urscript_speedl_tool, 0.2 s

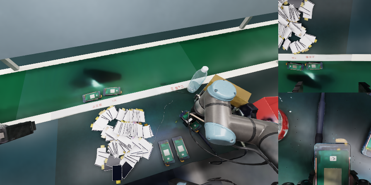R 268 660 211, 0 100 -1, -80 0 -60, 56. L -305 319 77, -11 89 45, -97 1 -25, 87. Camera 735, 0 87 50, 100 0 0

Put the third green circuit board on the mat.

speedl(in_tool([0.173, 0.056, 0.088, 0.00, -0.03, 0.73]), a=5) # right
rq_move(125) # right
speedl(in_tool([0.000, 0.000, 0.000, 0.00, 0.00, 0.00]), a=5) # left
rq_move(0) # left
